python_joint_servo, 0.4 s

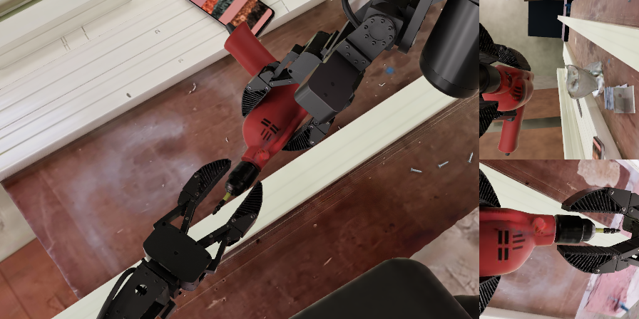R joints -5 -61 16 -134 -1 22 69, 330 -139 233, 5 60 -80, 93 26 25, 64. L joints -7 54 -50 -130 -146 -6 12, 289 -60 252, 30 -94 -17, 95 31 -5, 43. Camera 157 33 1114, 17 -12 -98, -58 -81 0
right.servo_j([-0.090, -1.073, 0.287, -2.338, -0.024, 0.378, 1.199])
right.gripper.move(0.064)
left.servo_j([-0.123, 0.940, -0.875, -2.269, -2.557, -0.105, 0.211])
left.gripper.move(0.043)

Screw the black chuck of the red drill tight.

right.servo_j([-0.090, -1.073, 0.287, -2.336, -0.024, 0.378, 1.199])
right.gripper.move(0.024)
left.servo_j([-0.064, 0.891, -0.731, -2.247, -1.650, -0.340, 0.073])
